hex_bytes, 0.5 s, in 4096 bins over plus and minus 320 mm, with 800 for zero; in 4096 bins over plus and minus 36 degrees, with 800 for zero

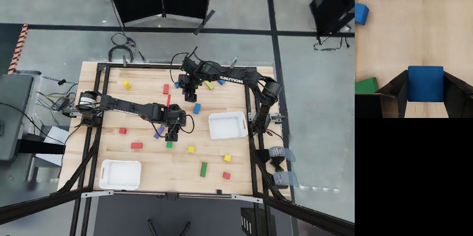R 39 867 391, -41 91 1, -6 -2 -100, 15. L -2 886 193, 41 91 -1, -4 1 -100, 30. Camera 965, -1 97 26, 100 1 0

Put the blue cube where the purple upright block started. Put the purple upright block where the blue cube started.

80B7E27C6816802835FFF7FE7FF801800800800FFF
